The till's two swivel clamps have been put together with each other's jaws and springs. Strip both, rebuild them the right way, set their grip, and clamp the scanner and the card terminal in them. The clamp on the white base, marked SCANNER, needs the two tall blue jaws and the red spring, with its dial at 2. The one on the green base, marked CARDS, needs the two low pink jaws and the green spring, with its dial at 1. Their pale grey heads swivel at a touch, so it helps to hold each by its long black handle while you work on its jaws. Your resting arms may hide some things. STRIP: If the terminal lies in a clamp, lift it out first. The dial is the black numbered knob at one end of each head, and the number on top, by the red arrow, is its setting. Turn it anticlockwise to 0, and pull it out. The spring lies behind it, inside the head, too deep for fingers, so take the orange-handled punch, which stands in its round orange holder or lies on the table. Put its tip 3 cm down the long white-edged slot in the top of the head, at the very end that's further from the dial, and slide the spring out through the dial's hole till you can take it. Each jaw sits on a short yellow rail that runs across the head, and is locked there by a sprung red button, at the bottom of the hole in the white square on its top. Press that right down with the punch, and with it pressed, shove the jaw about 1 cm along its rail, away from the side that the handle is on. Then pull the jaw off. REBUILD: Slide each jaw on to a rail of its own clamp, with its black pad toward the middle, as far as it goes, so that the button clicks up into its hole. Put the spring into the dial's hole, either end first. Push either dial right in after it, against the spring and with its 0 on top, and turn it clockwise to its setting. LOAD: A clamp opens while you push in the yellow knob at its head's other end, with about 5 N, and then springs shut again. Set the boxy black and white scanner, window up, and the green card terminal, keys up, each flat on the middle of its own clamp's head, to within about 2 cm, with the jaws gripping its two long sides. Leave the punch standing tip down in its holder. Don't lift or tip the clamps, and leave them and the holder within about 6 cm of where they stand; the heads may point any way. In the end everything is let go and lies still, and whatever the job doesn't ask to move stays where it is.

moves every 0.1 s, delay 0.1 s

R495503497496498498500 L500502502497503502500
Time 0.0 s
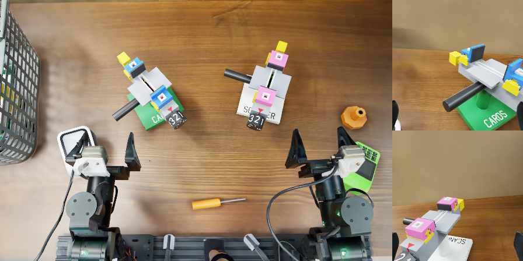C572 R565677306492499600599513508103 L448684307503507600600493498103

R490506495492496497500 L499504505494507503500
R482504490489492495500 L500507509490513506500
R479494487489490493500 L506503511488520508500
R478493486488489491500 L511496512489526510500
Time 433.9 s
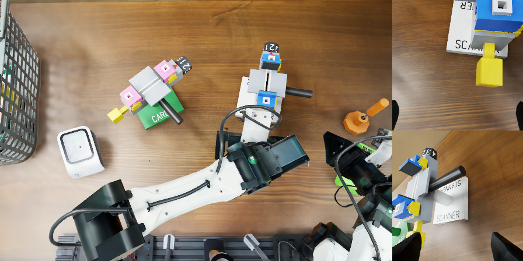C572 R577689304473546585575566488063 L528693307505577564600500491102

R482518499497505491500 L452499500502494501500
R479518499498505488500 L446499500503493501500
R491518499497508491500 L459498502503494501500
R495521500497511491500 L459499501503495501500
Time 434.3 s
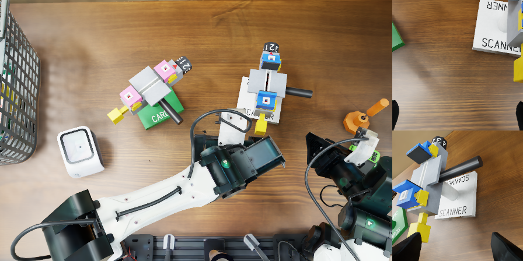C572 R567690304475547585582557493063 L515692307502576565600500496102

R493520501498510488500 L454502500502495502500
R488519501499510486500 L446502499502495502500
R499517501498512488500 L459500500502496501500
R502516502499514487500 L460502499502497502500
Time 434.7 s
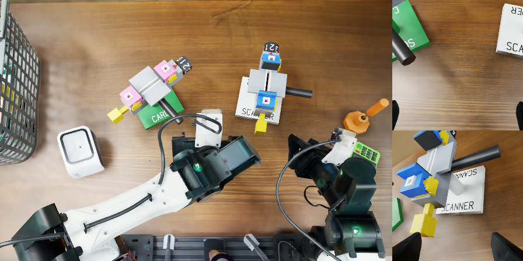C572 R558693305480548585588547494063 L502691306500575566600499502102

R499516502501513485500 L456506498501497503500
R493518502501511483500 L448506497501497503500
R503519501499513485500 L461504497501498502500
R504516502501514484500 L462506496500499502500
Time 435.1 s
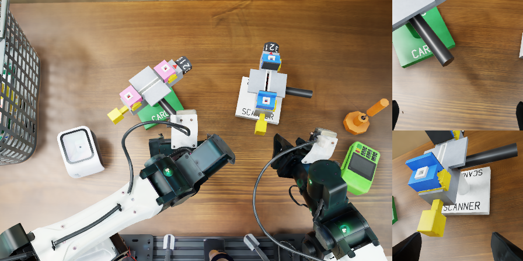C572 R551695306488549587593535493063 L489690306496573568600499506102

R499512503503512484500 L459509495499499503500
R492511502504510482500 L452511494498498503500
R500507502503511485500 L465509494
R499501503505510486500 L465511493498501502500
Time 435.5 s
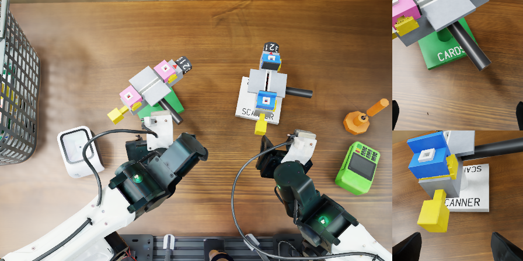C572 R545700306497551586597521491063 L477689306493572569599499511102

R493494506508509488500 L462513492498501503500
R486492506508508487500 L455513492498500503500
R493495504507508489500 L468511494498501502500
R497493504507507491500 L469513493497502502500
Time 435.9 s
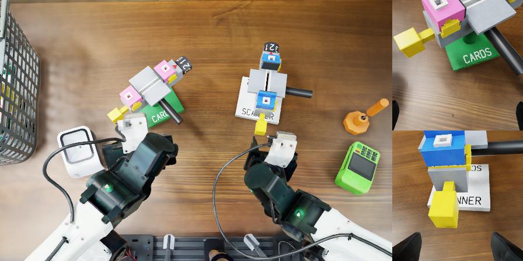C572 R540702307507548588599506489063 L463690305489571569599499516102

R498491504507506493500 L466516493497502502500
R494493504506505492500 L460516492497501502500
R496494503505505494500 L473514493497503502500
R500493502505504497500 L475515493497505502500
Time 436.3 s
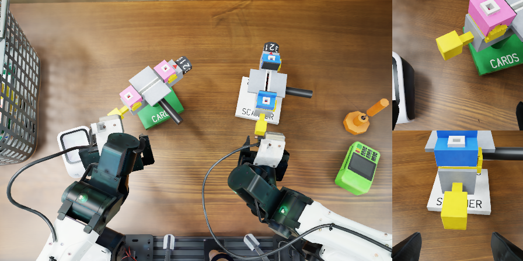C572 R537702308512545588599500487063 L451690304485570569598500521102

R503493501505504499500 L470516493497504501500
R504494501504503499500 L463518492497503501500
R503495501503503499500 L477516494497505500500
R503495501503503499500 L482516495498507500500
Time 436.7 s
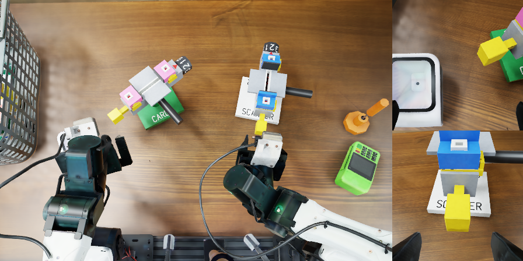C572 R538701308513543589599499486063 L438691303480570569596501527102

R502496501502502499500 L483516496498506499500
R502498500 L481516495499504499500
L486515496499505499500
L490515497499505499500
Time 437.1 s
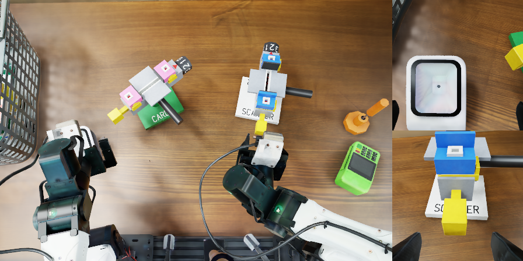C572 R538700308515541590599499484063 L429693302478570568596501529102

L496513498499506499500
L497515498499504498500
L497516498499503498500
L497517497499501498500
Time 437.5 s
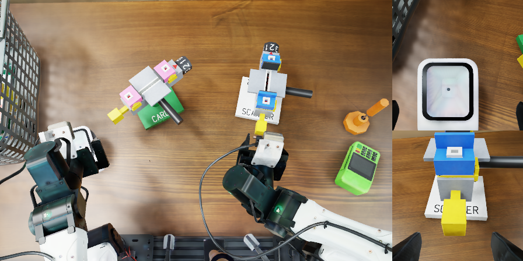C572 R538700308515541590599499484063 L426693302478569569596502529102

L497517497
L496516497499501498500
L496516497499500498500
L499515497
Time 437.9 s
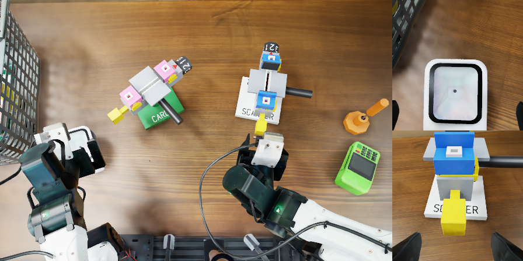C572 R538700308515541590599499484063 L423694302476568569595501531102

L501514497498502498500
L502513497498502498500
L503513498499502498500
L503512498
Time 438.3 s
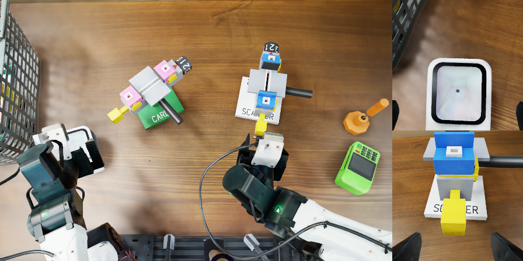C572 R538700308515541590599499484063 L423695302476568569595502532102

L503512498499502498500
L503509498
L502505499
L501503500
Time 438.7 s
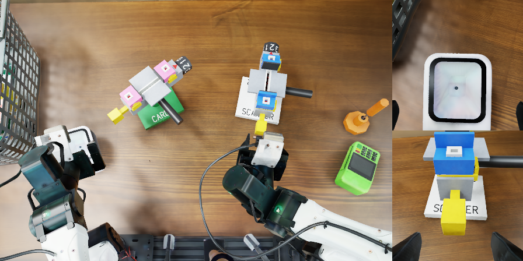C572 R538700308515541590599499484063 L423698301478570569595500530102

hold
hold
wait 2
R500504507 L498507504
R500508514501501500500 L496514508
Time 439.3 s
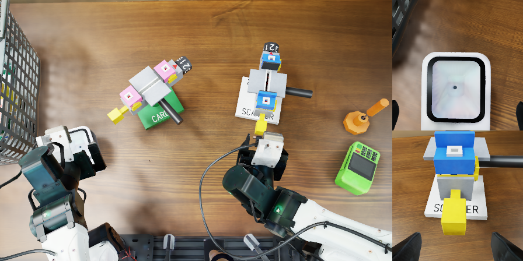C572 R538700308514541590599500484063 L423698302478568570595500530102

R502511517 L496521510
R507514516498501495500 L497524510
R509514514497500495500 L497521509
R508514513498499495500 L499519507
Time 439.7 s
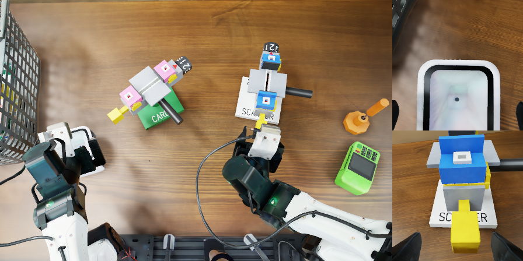C572 R537702315516540590598502482063 L421705306478569569595500530102

R507511508498499496500 L500512503
R507511501497499495500 L500510503
R507508498498499496500 L500510504
R507507498498500497500 L499509505
